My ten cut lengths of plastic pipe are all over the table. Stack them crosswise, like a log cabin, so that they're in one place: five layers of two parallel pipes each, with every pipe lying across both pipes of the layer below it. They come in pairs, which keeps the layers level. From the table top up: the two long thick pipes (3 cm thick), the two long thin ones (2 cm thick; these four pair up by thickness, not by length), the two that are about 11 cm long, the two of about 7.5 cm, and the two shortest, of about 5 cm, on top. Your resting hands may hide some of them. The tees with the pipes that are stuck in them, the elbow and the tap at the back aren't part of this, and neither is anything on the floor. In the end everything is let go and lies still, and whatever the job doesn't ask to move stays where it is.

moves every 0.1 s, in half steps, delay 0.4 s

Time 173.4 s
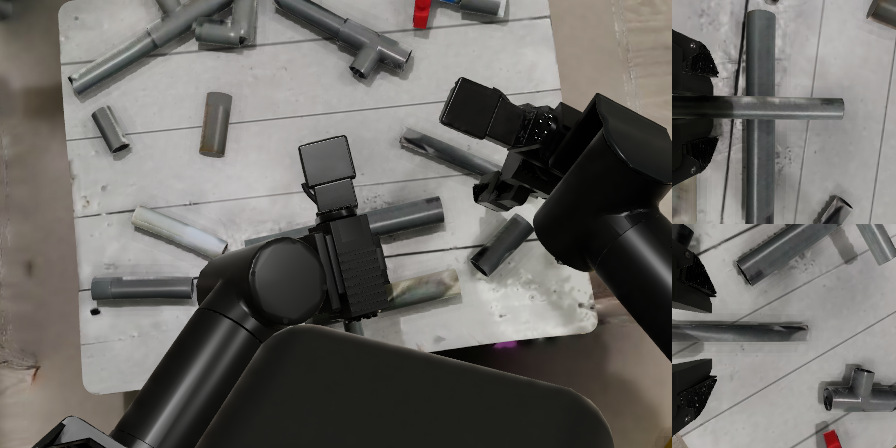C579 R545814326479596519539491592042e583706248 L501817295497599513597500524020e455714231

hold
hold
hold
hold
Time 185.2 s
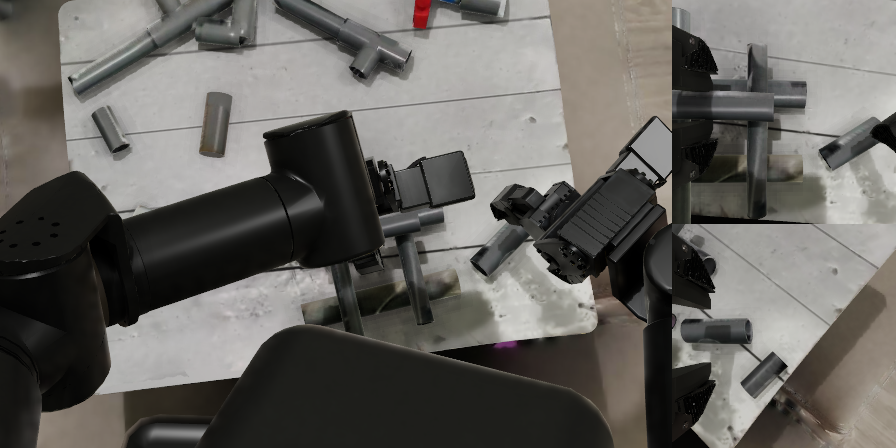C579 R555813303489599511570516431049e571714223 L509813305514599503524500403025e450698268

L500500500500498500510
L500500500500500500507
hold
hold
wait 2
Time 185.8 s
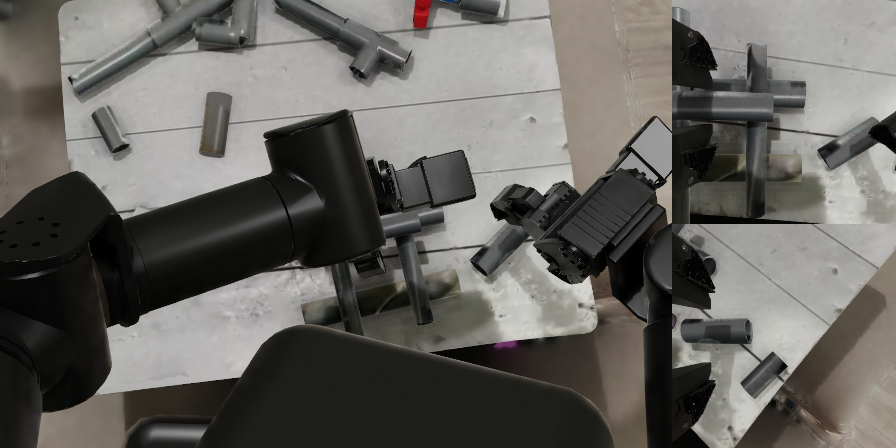C579 R555813303489599511570516431049e571714223 L509813305514599503524499403033e450698268

L500486502
L500472502
L486452505502504500500
L472438507504508500500
L433452511504520500500
L403472510506530500500
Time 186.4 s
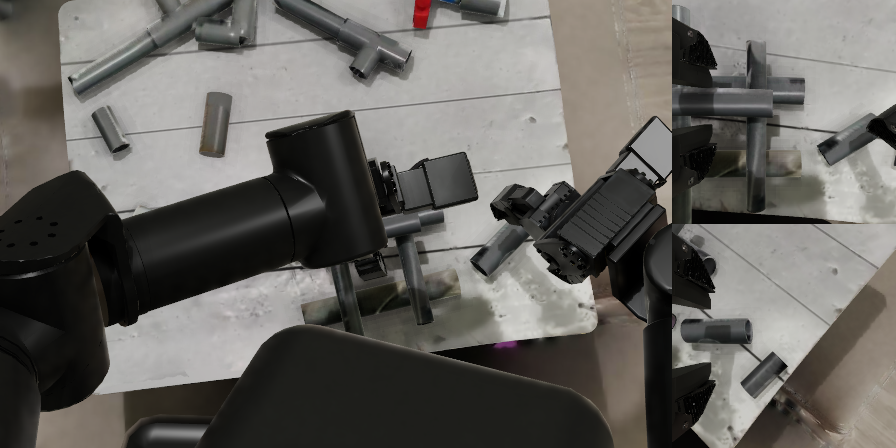C579 R555813303489599511570516431049e571714223 L509811304514599502524499403034e448698269

L369502512508538504507
L368518506506542502507
L360538506506542502508
L360552508506542502505
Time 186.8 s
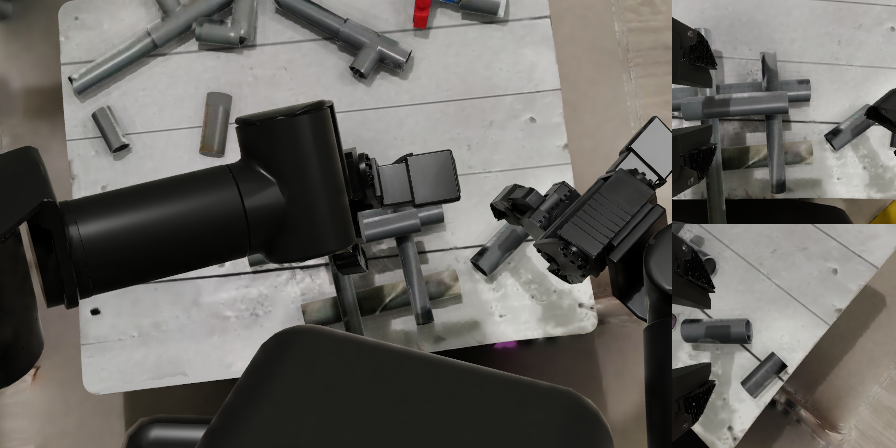C579 R555813303489599511570516431049e571714223 L498801305515599503510501401034e433692271

L368552504506538502505
L376544504506534502500e457492474
L414528504504522502500e473498479
L444520499500512502500
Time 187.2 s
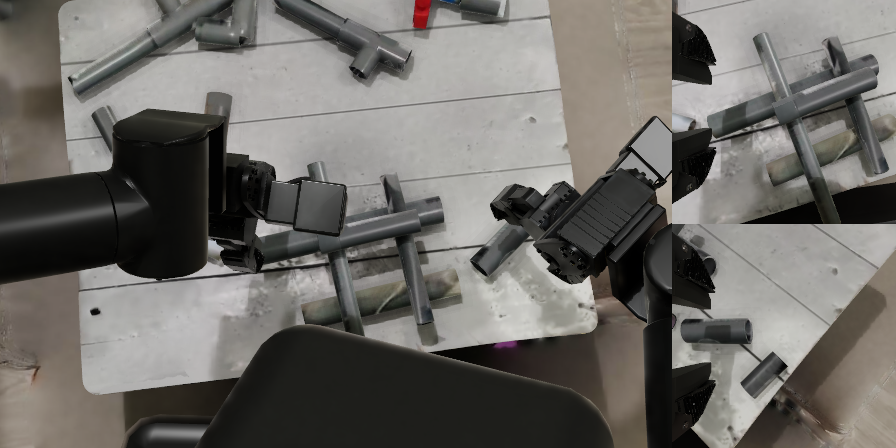C579 R555813303489599511570516431049e571714223 L477806306517599502482506402041e417685271

L480508499
L486504501
L496500502
L496500502
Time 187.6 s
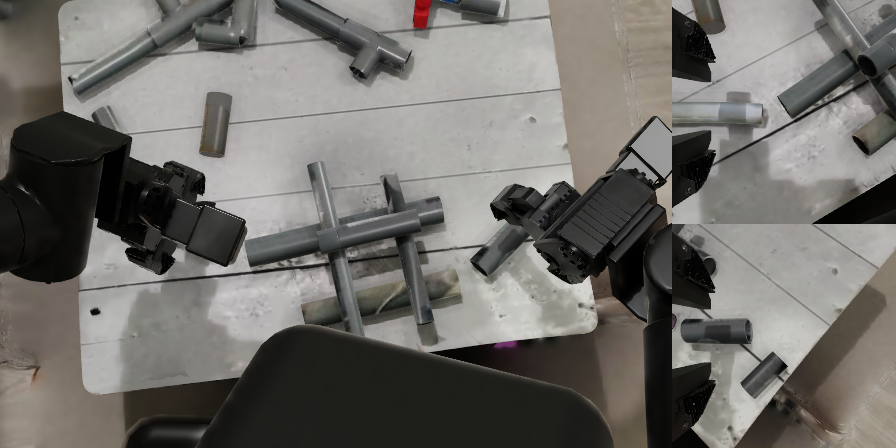C579 R555813303489599511570516431049e571714223 L457813307516599502461509408045e409682267

L496500502
L496500502
L496500502
L496500502
L496500502
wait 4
L500508500
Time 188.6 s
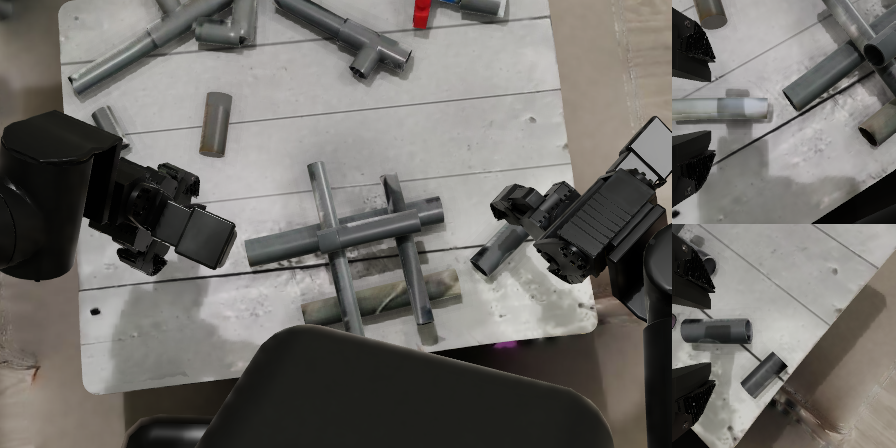C579 R555813303489599511570516431049e571714223 L455814307516599502460508409045e409683267

L500518500
L504536498500498500500
L506550496
L504548494500496498500
L504542496
L504528496
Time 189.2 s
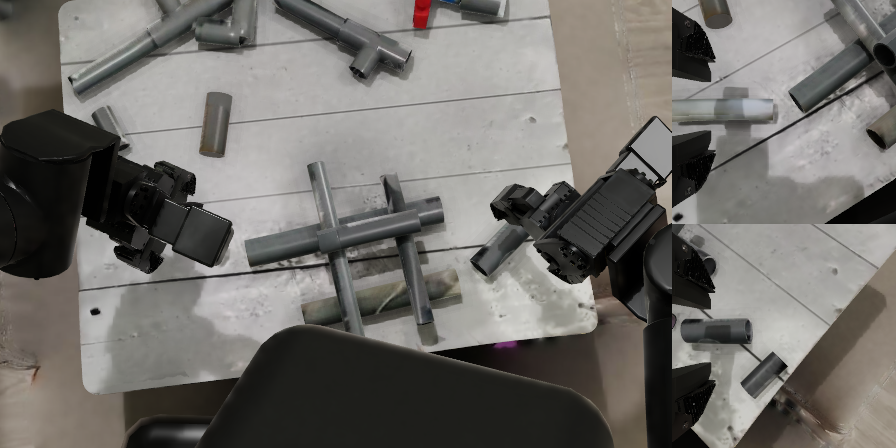C579 R555813303489599511570516431049e571714223 L454816308516599502460508409045e410684267

L506516496
L506506496500498500470
L506502496500498500470
L510500496498500498477
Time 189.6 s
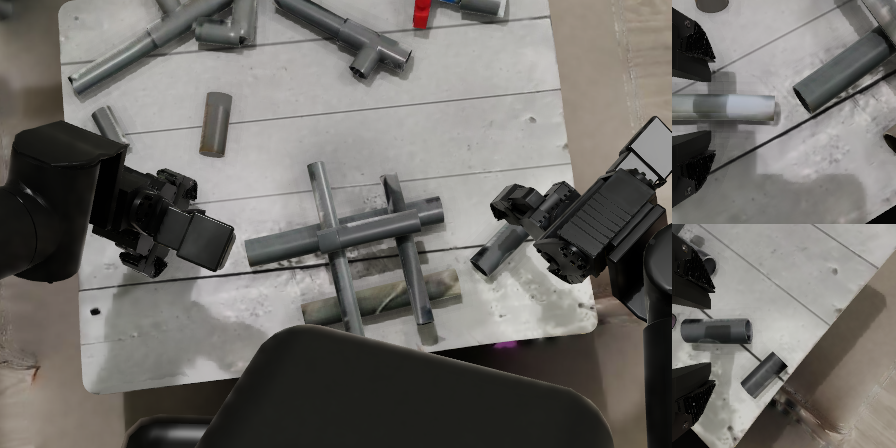C579 R555813303489599511570516431049e571714223 L453825308516599503462509408045e417689267

L506502498498500498491
L506502498500500500491
L506502496500500500491
L506502496
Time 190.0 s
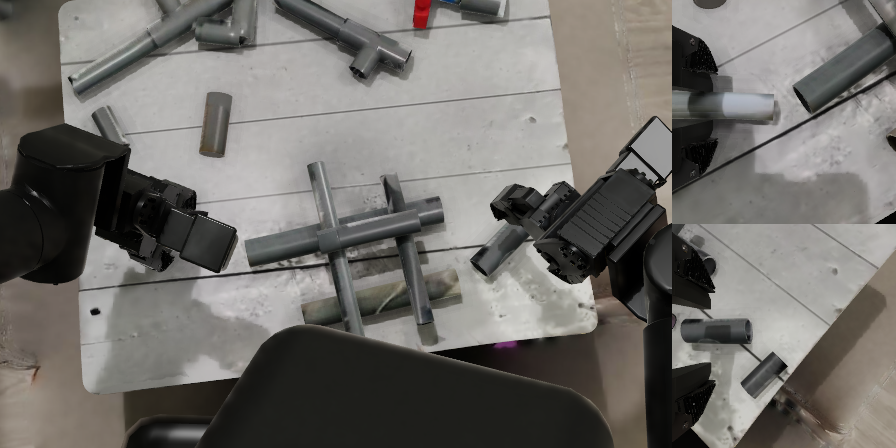C579 R555813303489599511570516431049e571714223 L454826308516599503463509408025e418690267

L506502496
L506502496
L506502496
L506502496
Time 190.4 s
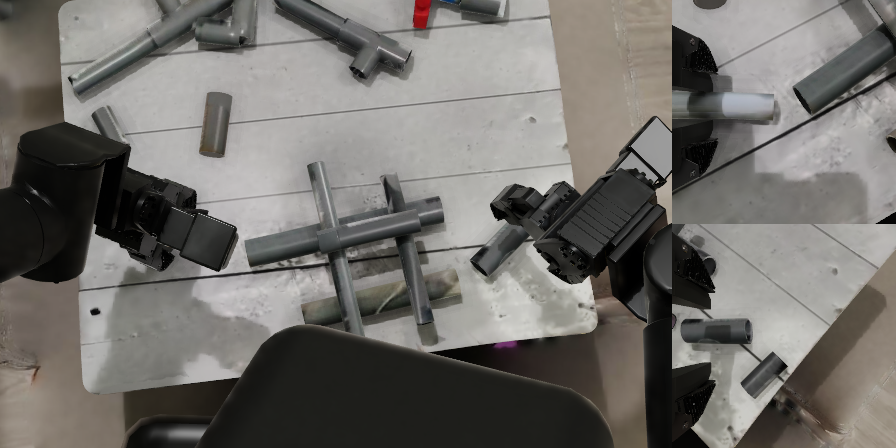C579 R555813303489599511570516431049e571714223 L454826308516599503463508408025e418690267

L506488496
L506474496
L504442500
L504420502
L534410498502490498490
L561410489500482498490
L599424474500476496490
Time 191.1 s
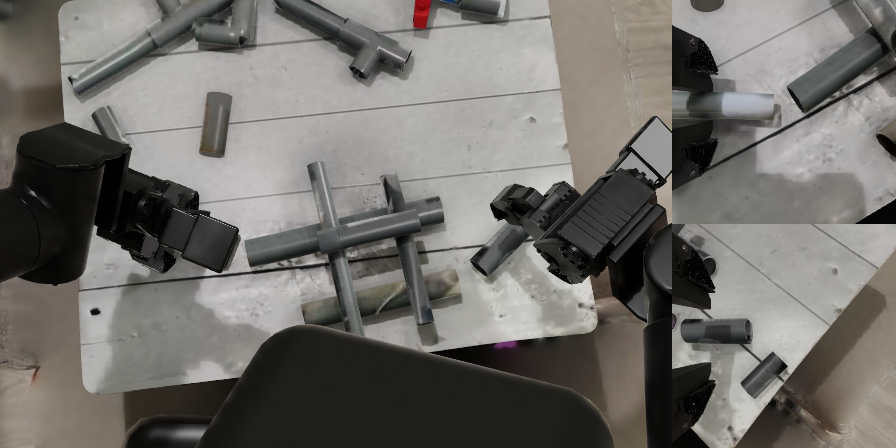C579 R555813303489599511570516431049e571714223 L454822307516599502463508408025e415688267

L617440473500468498490
L634468462498466498490e556556495
L636488462500466496490e579576486
L634514458498464496490
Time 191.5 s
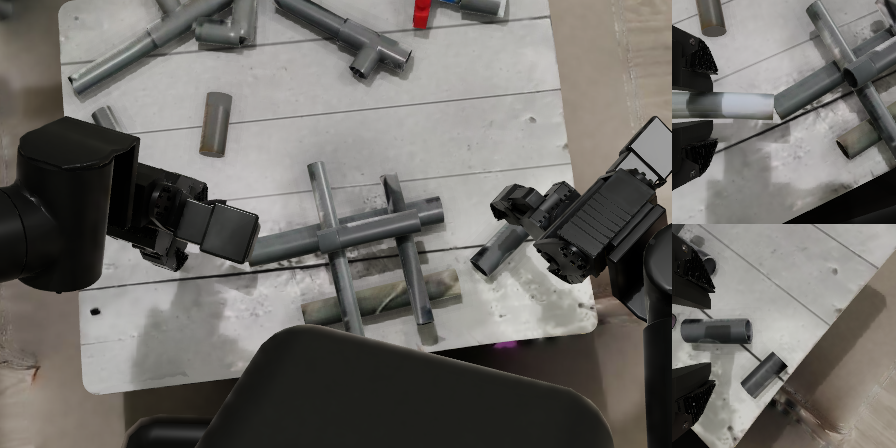C579 R555813303489599511570516431049e571714223 L461806306515599504472508404025e408682266

L632530456498464496490
L622536459498466498490
L610538459496468498490
L577526471496478498490
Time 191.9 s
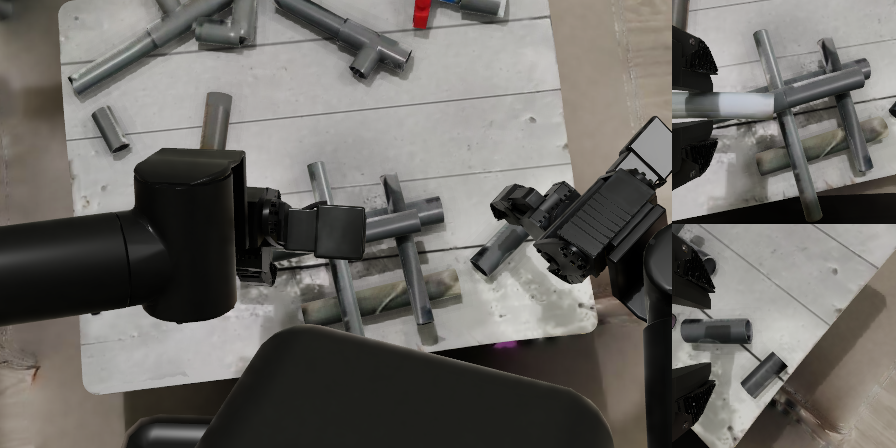C579 R555813303489599511570516431049e571714223 L486801300513599509497510401025e419691265

L545516478496488498490
L514508495500494500490
L506502496
hold
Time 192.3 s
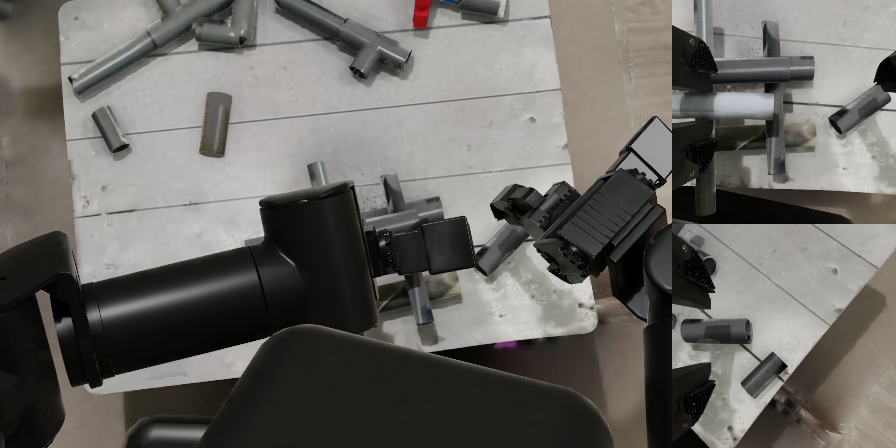C579 R555813303489599511570516431049e571714223 L509807294512599512520509402025e441704259

hold
hold
hold
L502502500
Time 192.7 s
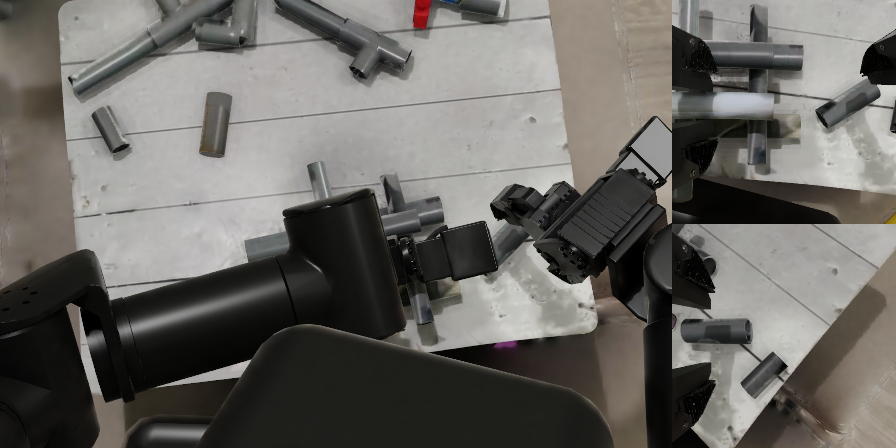C579 R555813303489599511570516431049e571714223 L512809292512599512524509403025e446706256

L500504500
L498514500
L496522500
L496520498
L498514498
L502506498
L500502496
L502500496
